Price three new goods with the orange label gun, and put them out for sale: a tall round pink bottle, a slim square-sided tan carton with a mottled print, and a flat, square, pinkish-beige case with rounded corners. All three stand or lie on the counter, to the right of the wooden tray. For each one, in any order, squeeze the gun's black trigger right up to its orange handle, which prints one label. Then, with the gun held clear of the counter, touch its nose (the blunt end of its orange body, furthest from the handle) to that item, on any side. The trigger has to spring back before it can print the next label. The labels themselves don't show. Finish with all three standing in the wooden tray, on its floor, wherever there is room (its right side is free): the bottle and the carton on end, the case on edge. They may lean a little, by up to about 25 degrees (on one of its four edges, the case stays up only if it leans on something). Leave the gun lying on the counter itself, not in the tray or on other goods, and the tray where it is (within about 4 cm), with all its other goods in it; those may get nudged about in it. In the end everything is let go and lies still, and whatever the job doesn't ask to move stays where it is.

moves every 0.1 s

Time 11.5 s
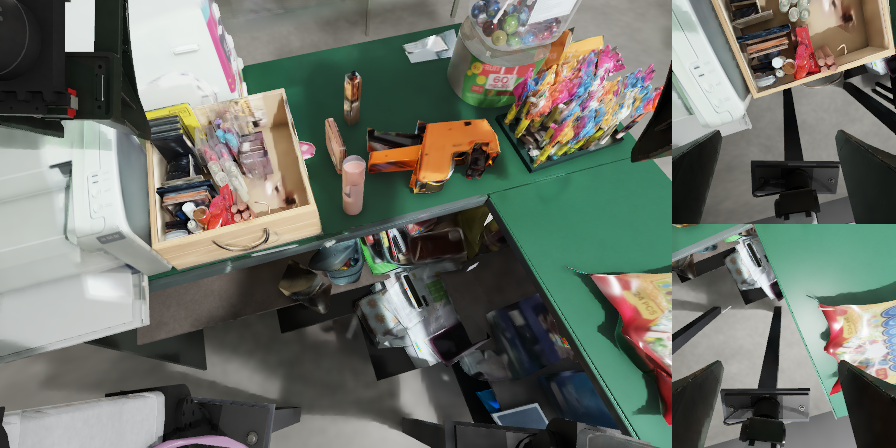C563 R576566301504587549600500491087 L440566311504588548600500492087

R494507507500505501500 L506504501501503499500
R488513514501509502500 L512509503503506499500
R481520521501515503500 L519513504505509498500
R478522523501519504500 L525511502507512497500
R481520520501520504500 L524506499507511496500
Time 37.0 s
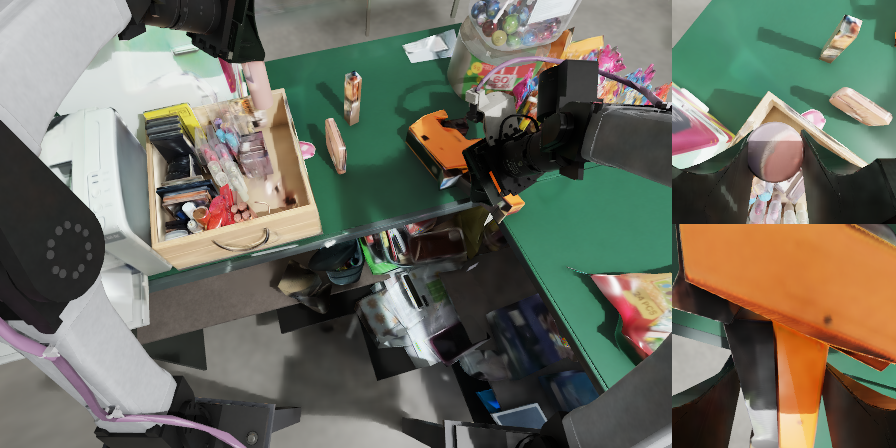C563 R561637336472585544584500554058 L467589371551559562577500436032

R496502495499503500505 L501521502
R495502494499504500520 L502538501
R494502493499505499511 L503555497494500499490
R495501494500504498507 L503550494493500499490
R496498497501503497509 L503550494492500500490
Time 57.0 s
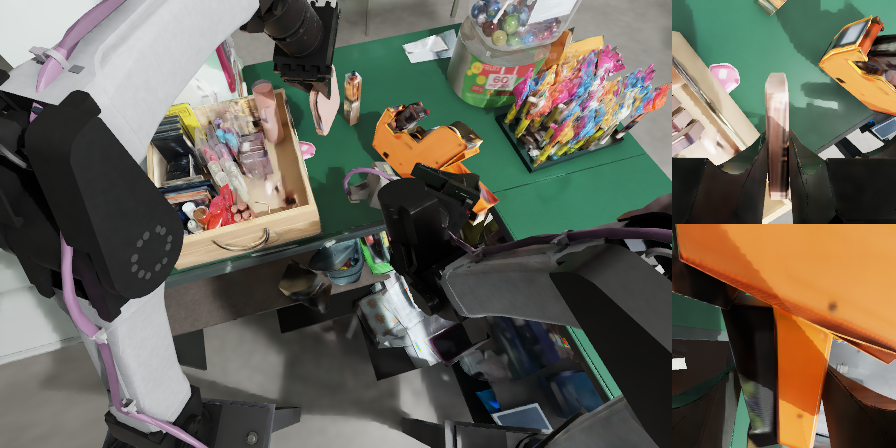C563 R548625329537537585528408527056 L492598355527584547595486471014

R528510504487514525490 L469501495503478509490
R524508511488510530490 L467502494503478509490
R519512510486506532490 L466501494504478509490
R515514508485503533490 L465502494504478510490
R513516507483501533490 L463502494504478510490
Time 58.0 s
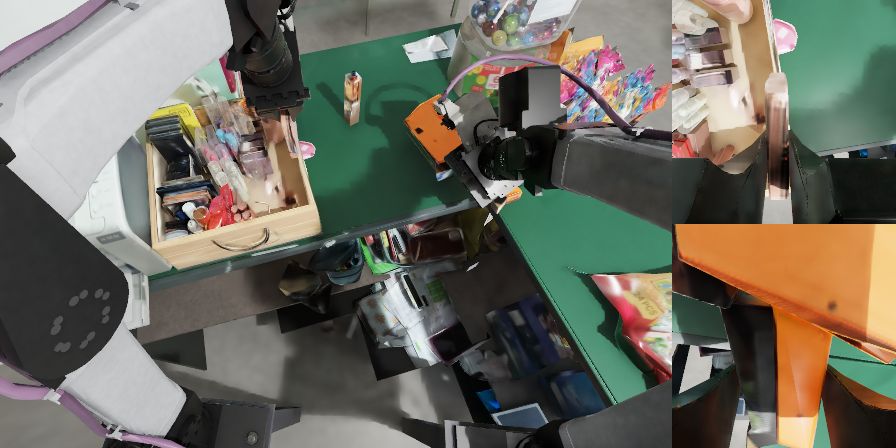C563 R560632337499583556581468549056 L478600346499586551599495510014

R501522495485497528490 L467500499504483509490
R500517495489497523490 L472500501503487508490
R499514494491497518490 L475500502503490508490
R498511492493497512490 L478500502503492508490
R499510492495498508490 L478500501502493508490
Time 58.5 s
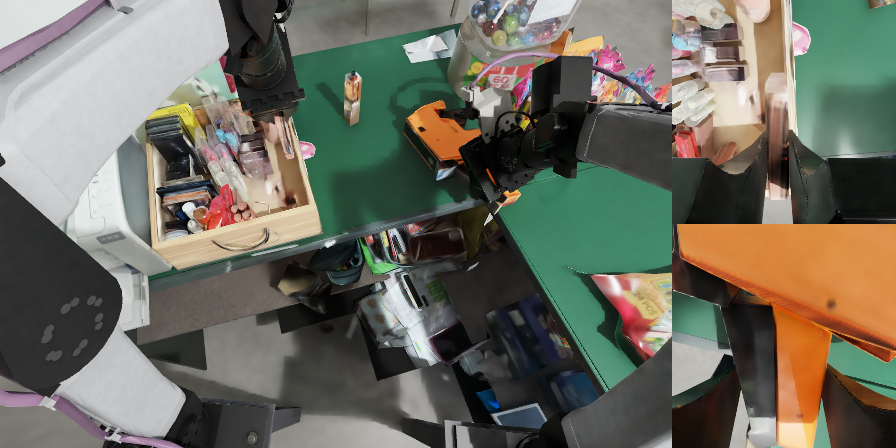C563 R560636338476585546585496553056 L475600346493585552598496519014

R501509491495498505490 L479500501502494508490
R504510490495499503490 L479500501502494508490
R505510490495499502490 L482500501502494507490
R506511490495500502490 L486499502502496505490
R505509492496499501490 L491499502502497504490
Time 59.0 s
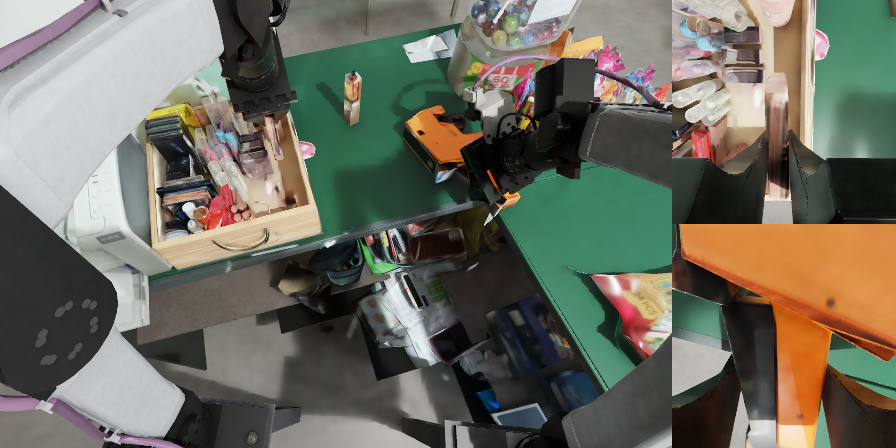C563 R560637337473585544585500553056 L471600345487584552597501523014

R503506494 L495499502
R501505495 L499499501
R501505496
R501504496
R501504496 L502500500
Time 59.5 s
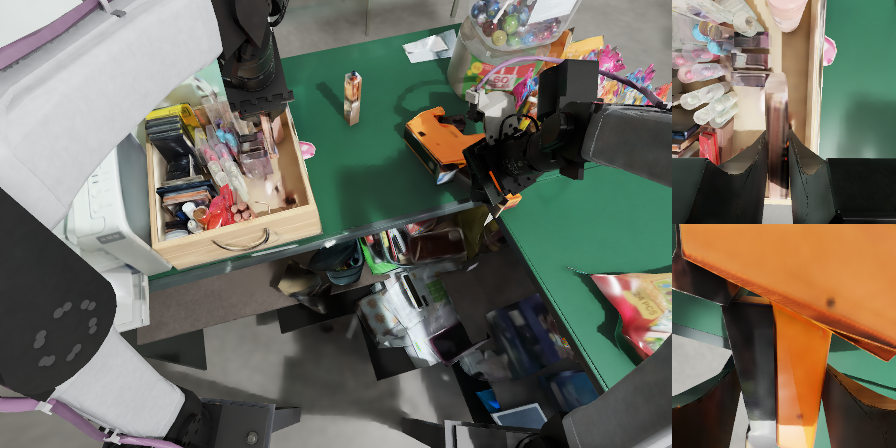C563 R560637336472585544584500554056 L469600346484583553597503525014

R500504496 L502500500
R500504497 L502500500
R500504497
R500504497
R500503497
R500503498
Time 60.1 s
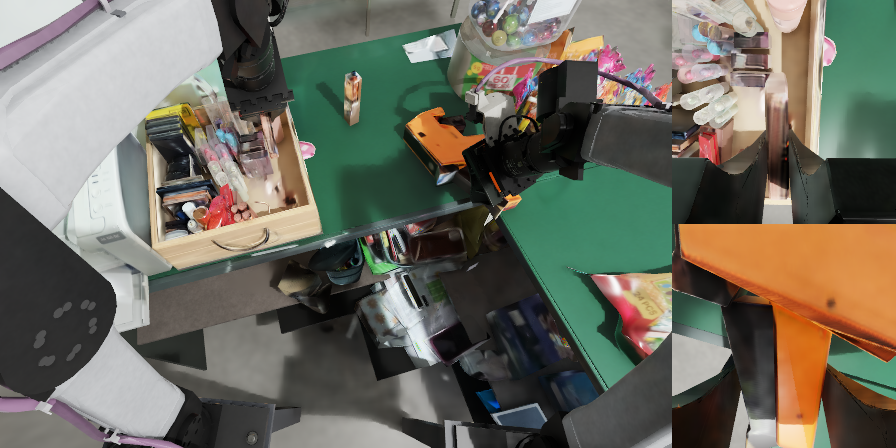C563 R560637336472586543584501554056 L469600346484583553597503525014

R501502498
R500502498
hold
hold
hold
R500501499
R500501499
R501501499
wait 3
R499501498499502500514 L501510500
R497500496500504500506 L501520500
R496500496500505500522 L501535498
R493499495500506501513 L500542497
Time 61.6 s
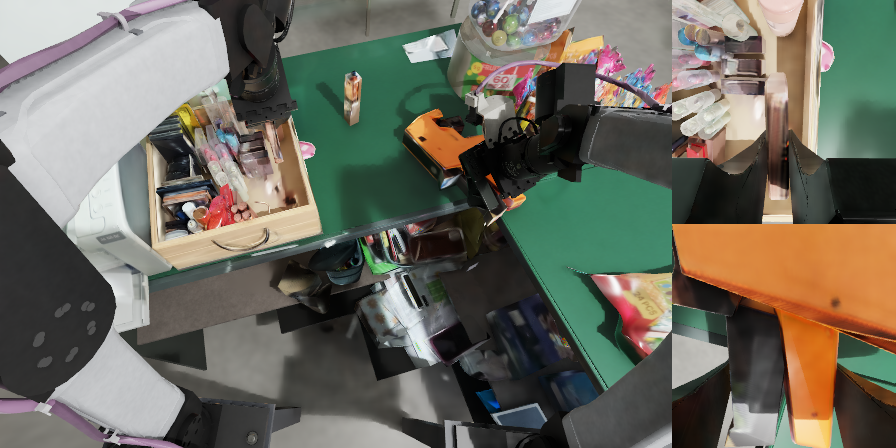C563 R561638335474587543586501552075 L470607347485582555597501525014

R493498496500505501508 L500534496
R494496496501504501508 L500532496
R494494498502503501508 L501531497
R494492500503503501505 L501533496497500501490
R494491501503502501500 L501532496496500501490
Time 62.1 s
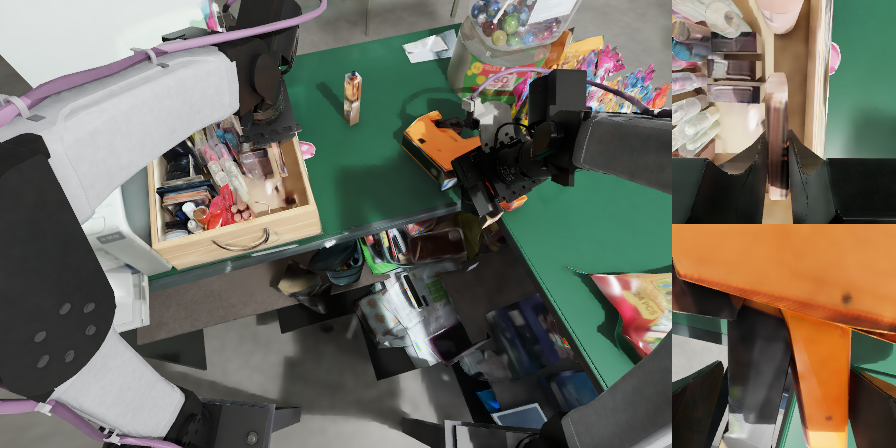C563 R560640334476588542588501548087 L470616347485582556597500525014

R494491501503502502500 L501526496496500502490
R494491501503501502500 L500526496495501502490
R495491501503501502500 L500527496495501502490
R495491501503501502500 L501528496495501502490
R495491502503500502500 L500529495495501502490
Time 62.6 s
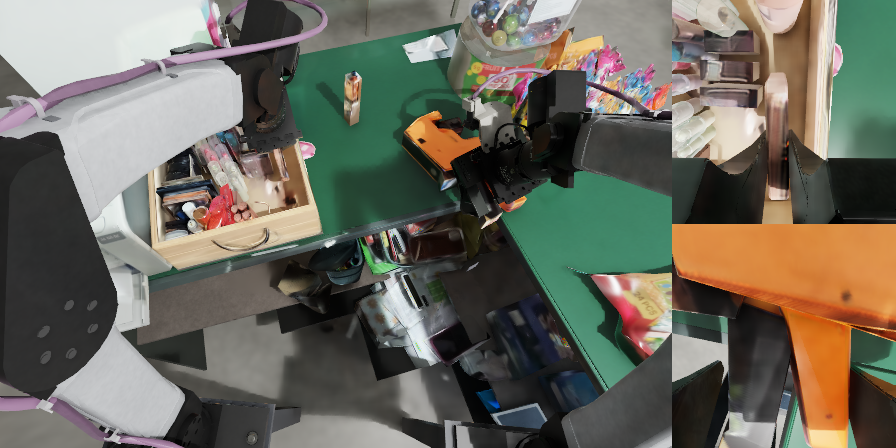C563 R560639333476588542588501547087 L470619348486581556597499525014

R496492503503500501500 L500527495495501502490
R497494503 L500526495495501502490
R498497501 L500527495495501502490
L500525495495501502490
L500522495494501502490
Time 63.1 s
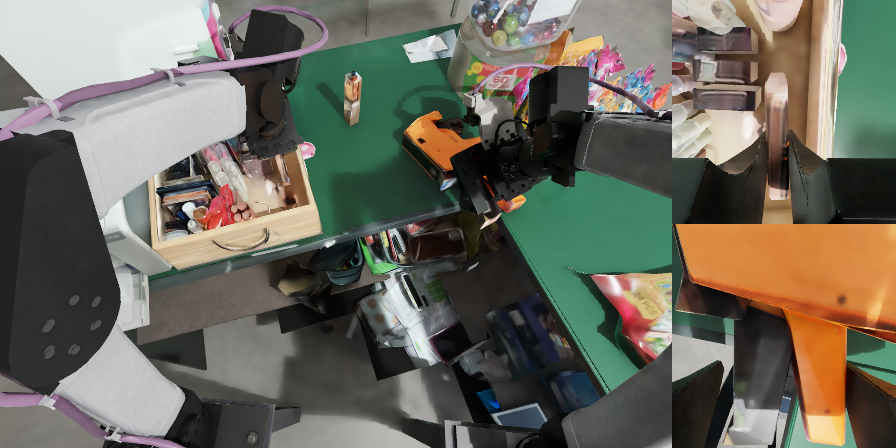C563 R559638334476586544588500547087 L470623347486581556597499525014

L500519495495501502490
L500518496495501502490
L500517496495501502490
L500517496495501502490
L500514496496500502490
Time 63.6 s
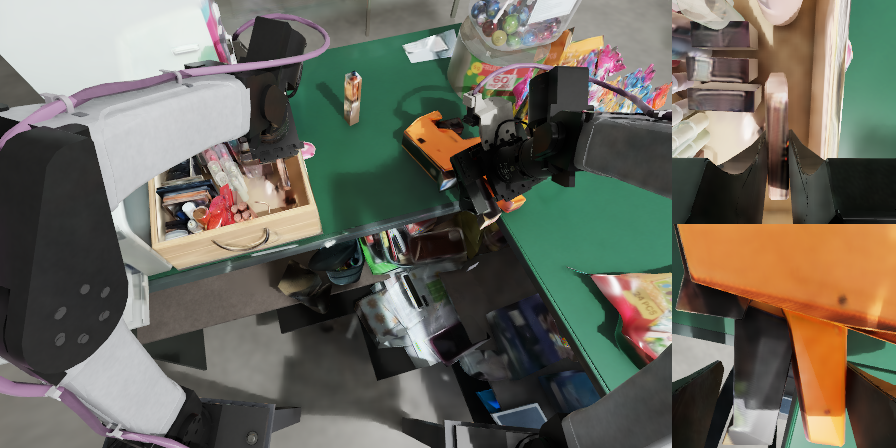C563 R559638334476586544588501547087 L470626347485583554597501525014

L500508497
L500504498
L500502498
L499502498
L499501499
L499501499
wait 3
L499501499500500500506
L499502499
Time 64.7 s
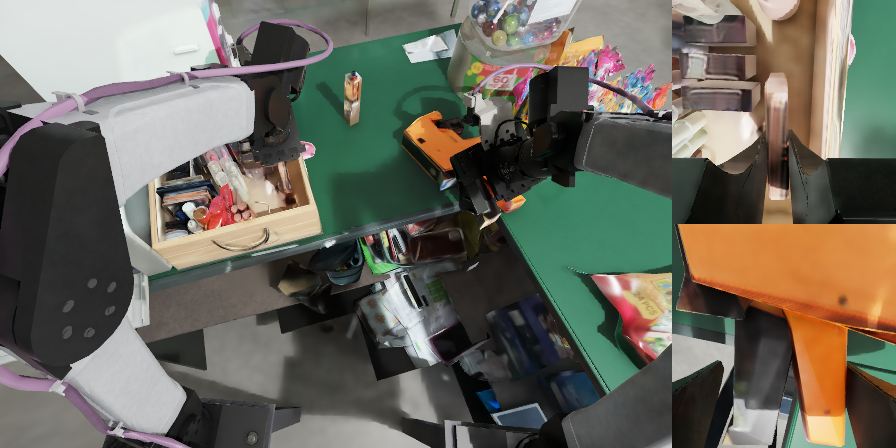C563 R559638334476586544588501547087 L471627346485583553597502525014

L499502499500500500514
L499502500
L499501500500500500507
hold
hold
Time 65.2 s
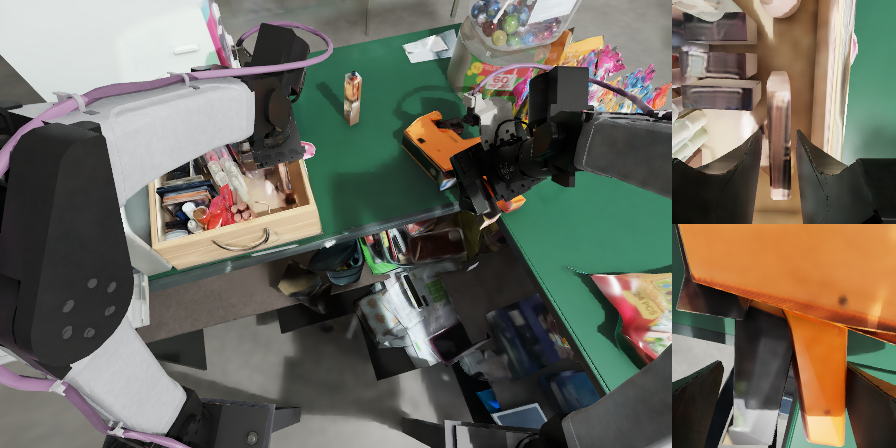C563 R559638334476586544588501547087 L470627346485584553597502525025

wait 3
L500497502
L501493502502500500500
L501489502
L501485502
L502479502
L503472503504500499500
L505464507506500498500
L506457509507500497500
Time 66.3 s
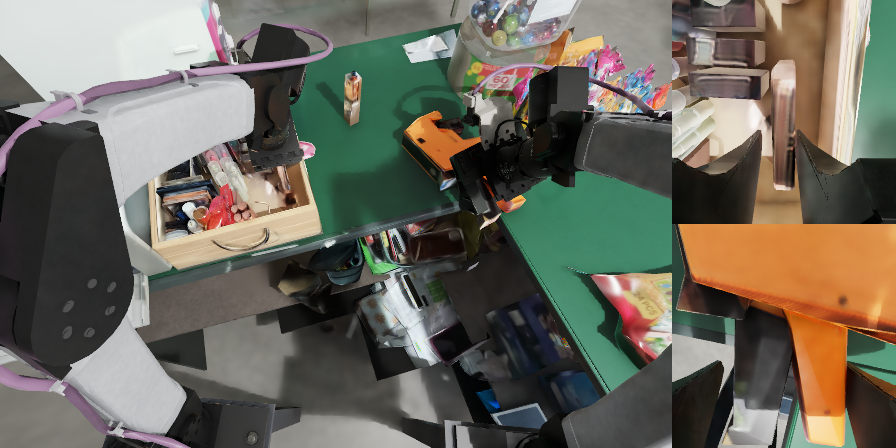C563 R559638334476586544588501547087 L469627343483586549597505525025

L509436514510500496500
L511417518514500495500
L511419517513504495500
L509431512510507496500
L510460510506516497506
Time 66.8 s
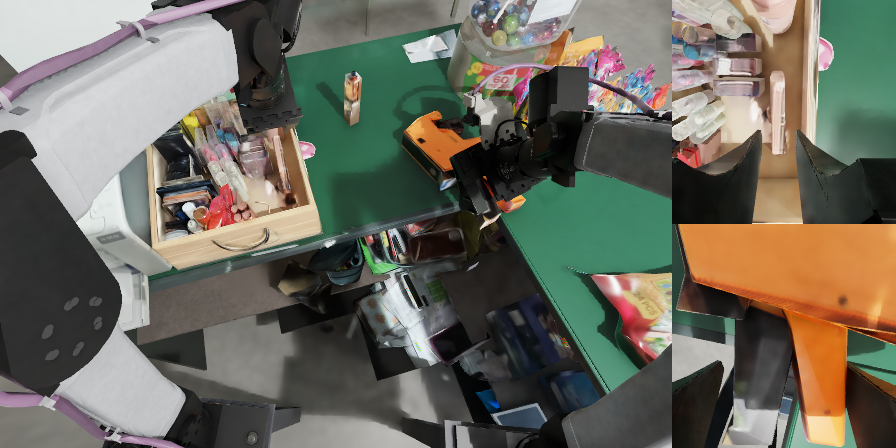C563 R559638334476586544588501547087 L472608347486583554598502522026

L512482513504525497506
L520489524506534495509
L523492532509539495506
L525496538510543495508
L529499539510545495505
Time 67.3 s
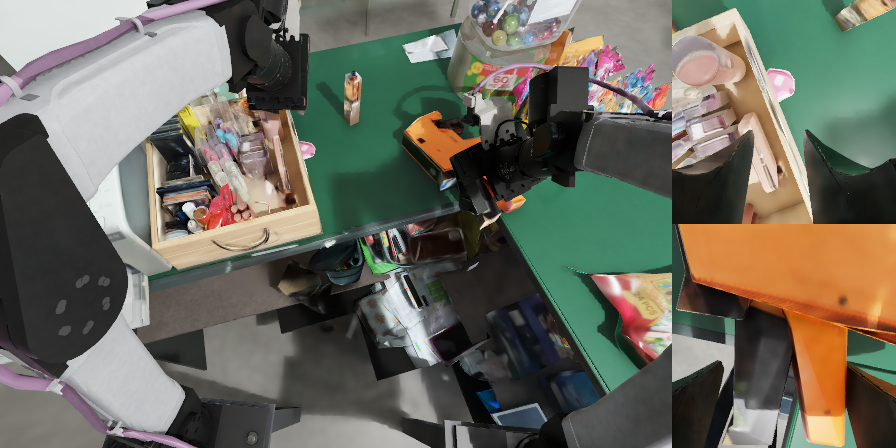C563 R559638334476586544588501547087 L479608359513578562598497483039

L532495541512547495508
L534489543514547493505
L535484544516548493508
L535483545518548492505
L534484527516547492505
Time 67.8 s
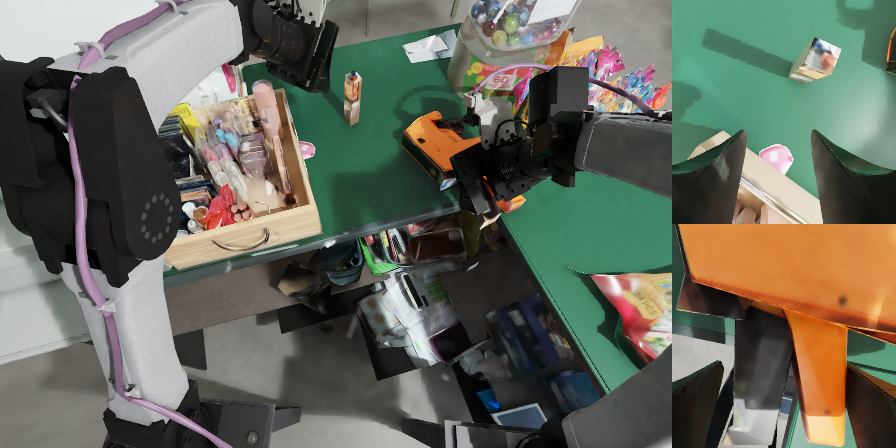C563 R559638334476586544588501547087 L490611377550568554575496435049

L532486508513546493500
L523484500510533493500
L515480502510521493500
L507480502508512495500
L503483503505507496500
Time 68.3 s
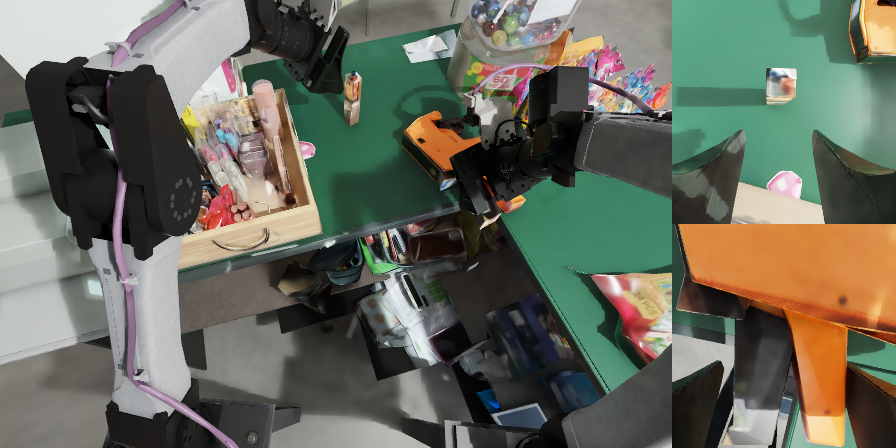C563 R559638334476586544588501547087 L497611377567563539552498414051

L501484504504505496500
L500486504503503496500
L499490503502502497500
L500495501
L501497500
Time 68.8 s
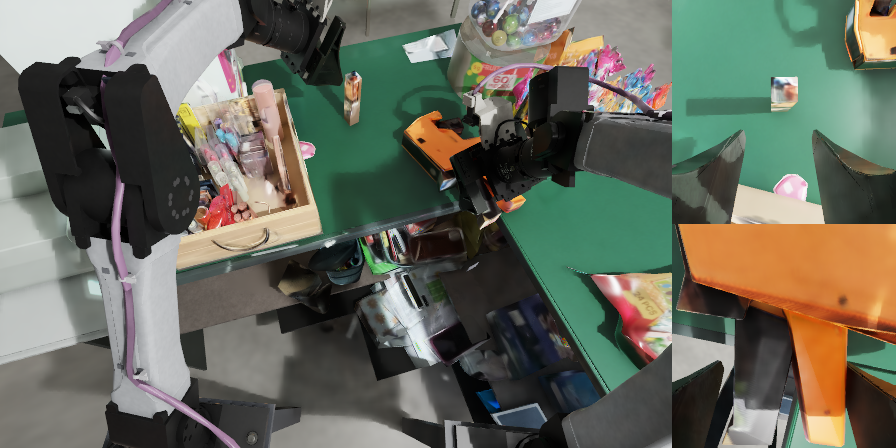C563 R559638334476586544588501547087 L497607378571559539549499413051

hold
hold
hold
R500501500500497500500 L505508503
R500502499500494500500 L511515505
R500502499500493500500 L516522508
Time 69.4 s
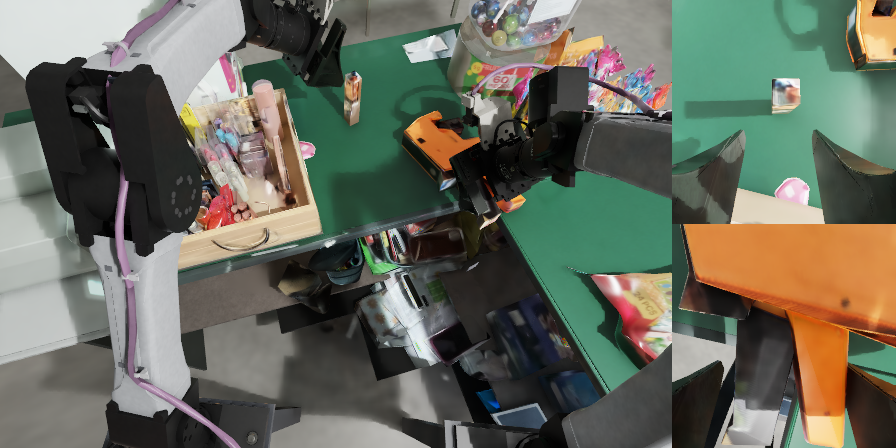C563 R558638334474586544587500549087 L497609379571559539549499413051

R500502499500494500500 L518524508
R500503499499495500500 L520521506
R500503498499496501500 L520516504
R500503499499497501500 L515508503
R500503499 L512505504
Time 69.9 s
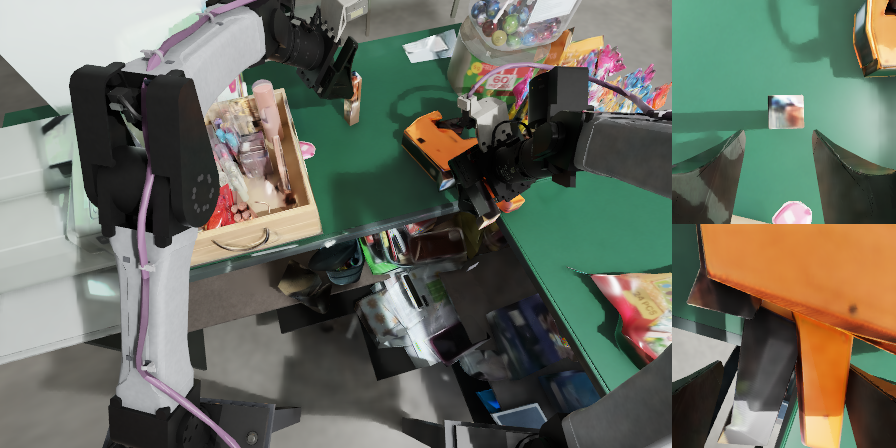C563 R558637334472586544584499554087 L502617381571559537548498412051

R501503499 L510504505
R501503499 L511505505
R502503500 L512507503
R502502500 L512506503
R502502501 L512505503
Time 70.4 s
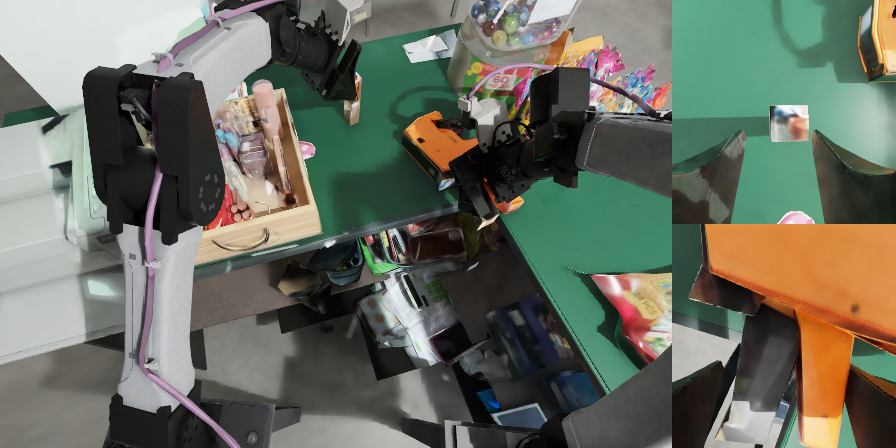C563 R558638333471586543583501555087 L503620382571559538548498413051

R502502501 L512506503
R502502502 L511503503
R501502502 L509502501
R501500502 L508500501
R501499502 L507499501
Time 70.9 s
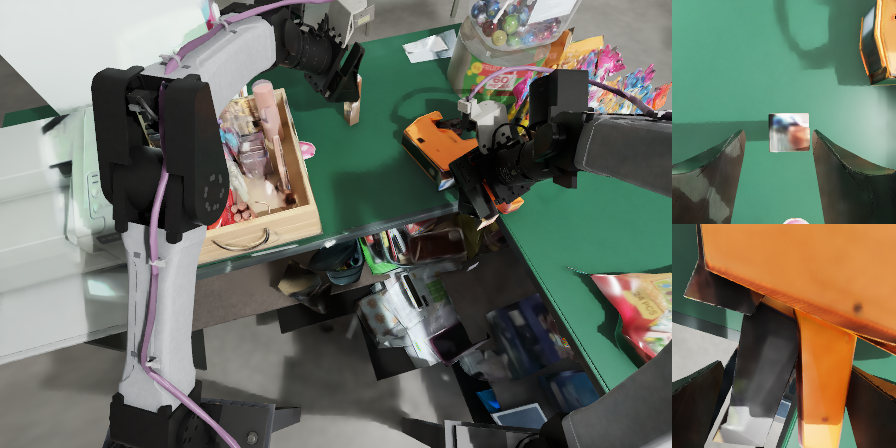C563 R558638333471586542583502555087 L504621383571559538549498413051

R501499502 L507499501
R501499502 L507499501
L506500500
L504500500
hold
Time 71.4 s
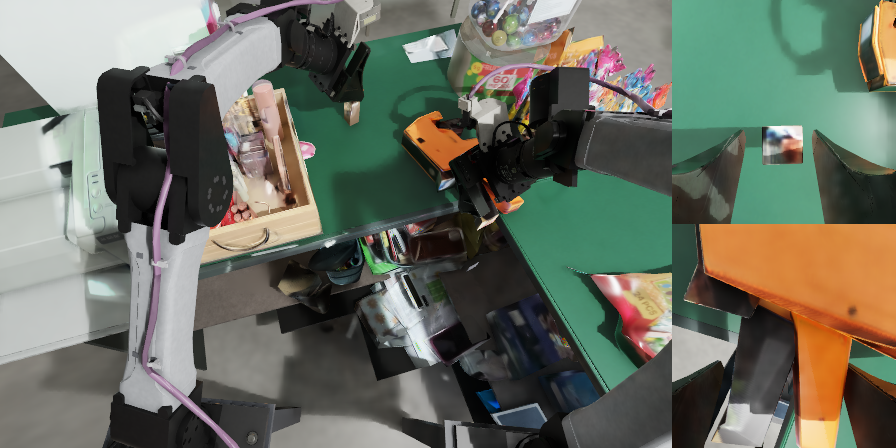C563 R558638334471586542583501555087 L506621383570559539549499413051

hold
hold
R503501501500499499460 L499500500500500500462
R505501502500497499460 L500500500500500500462
R506501503500495500460 L500500500500500500478
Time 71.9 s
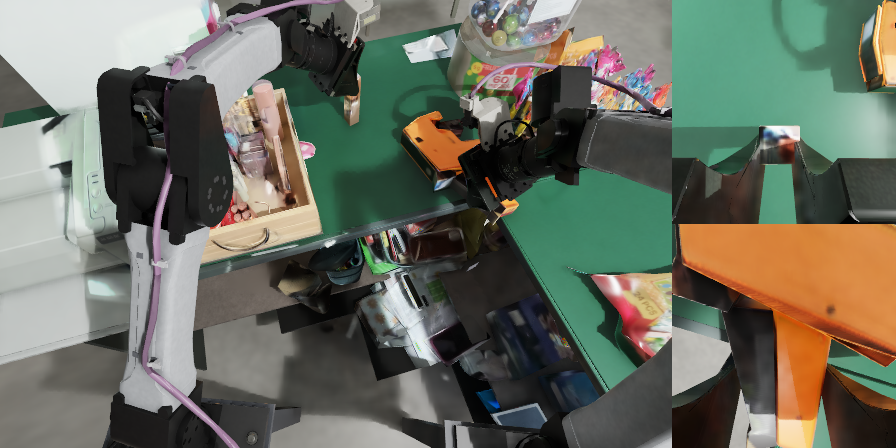C563 R559638334471586542583501556057 L506621383570560539550499413018

R506501504500493500460 L500500500500500500495
R504501503500494500460
R502501501500496500460
L500495500500500500506
L500490500
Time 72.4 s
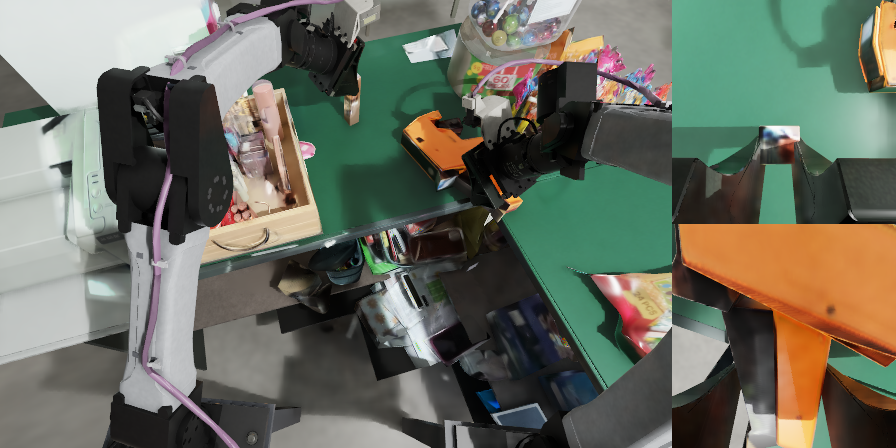C563 R560638335469586541581501559057 L506621383570560539550499413018

R499497498504498494490 L500482499
R497494498508498488490 L500476498
R496489495513499478490 L499473495501498500500
R494483490517500469490 L499470492502496500500
R493481487518501465490 L498467486501494500500
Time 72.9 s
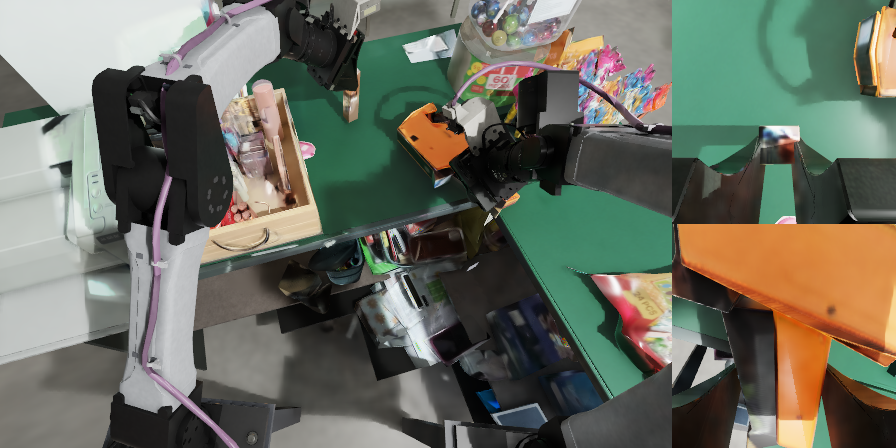C563 R558635336485583554577475559057 L506618382568561540552497414017

R495482484518502464490 L499461481502492499500
R499482481520504464490 L499455481504491499500
R501481478521505464490 L498455480503491499500
R503480475522506465490 L497459479502491499500
R505477473524507465490 L496463479502490499500
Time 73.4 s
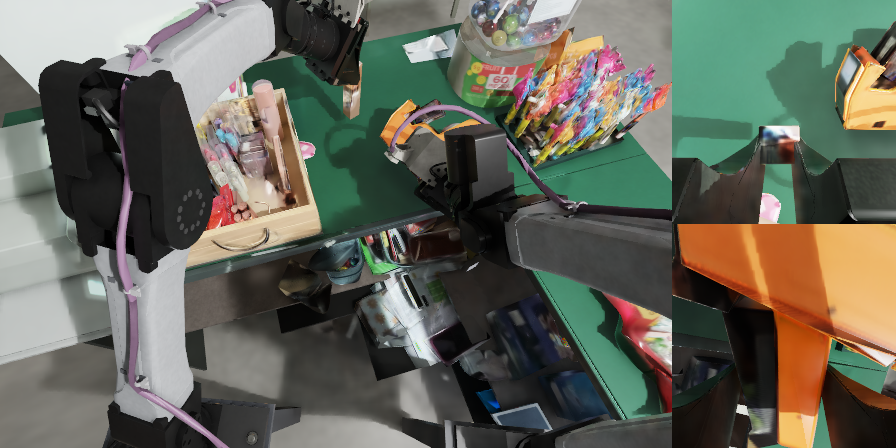C563 R552629333514560578557430544057 L506608376564561547560498420017

R507460471527510470490 L495466479502490499500
R508441471531512475490 L495465479502490500500
R504440480531509480490 L496468482502491500500
R499445488529506483490 L496472485503493500500
R493474494517501482490 L496480489502495499500
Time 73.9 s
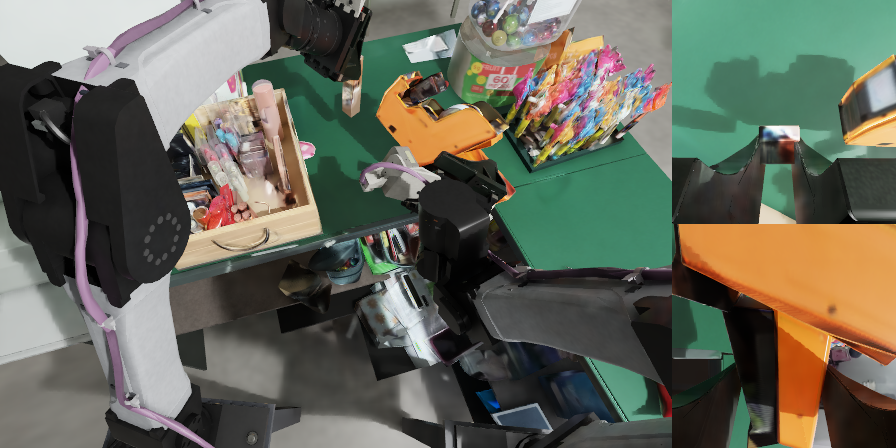C563 R548612330527518595538408507057 L505601371559561553568499426017

R488504497506497479490 L496485492502497499500
R489517498499495481490 L496486493
R490511497499495485490 L497485493
R493498497502497493490 L497483494
R493492497503498498490 L497484493
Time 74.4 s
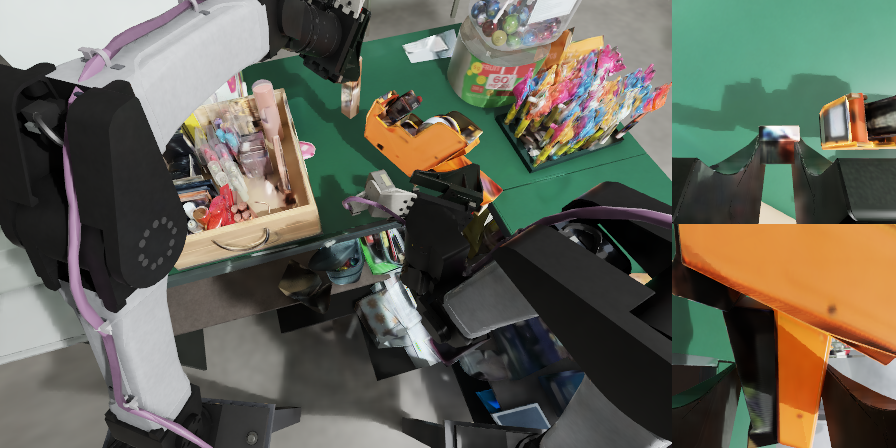C563 R546618331525513596517402508057 L505601370558561554569498427017

R494491496503498501490 L498485495
R495491496504499502490 L499490497
R495491496504499503490 L500497499
R495491496504499503490 L500503499
R497493496504499503490 L500504499
